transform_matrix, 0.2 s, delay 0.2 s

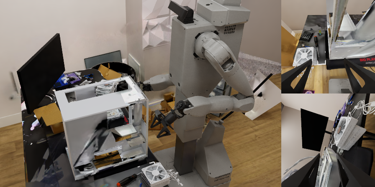R 369 -465 116, 90 -44 0, -12 -24 -96, 46. L 367 252 229, 79 1 -61, 0 -100 -1, 89. Camera 883 1440 1378, -28 -78 -56, -94 34 0
right matrix: -0.423 -0.121 0.898 0.369 -0.866 -0.239 -0.440 -0.465 0.268 -0.963 -0.004 0.116; gripper: 0.046
left matrix: 0.614 0.002 0.789 0.367 -0.007 -1.000 0.008 0.252 0.789 -0.011 -0.614 0.229; gripper: 0.089

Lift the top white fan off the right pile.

right matrix: -0.531 -0.018 0.847 0.382 -0.847 -0.020 -0.531 -0.485 0.026 -1.000 -0.004 0.084; gripper: 0.047
left matrix: 0.613 0.002 0.790 0.367 -0.007 -1.000 0.008 0.252 0.790 -0.011 -0.613 0.229
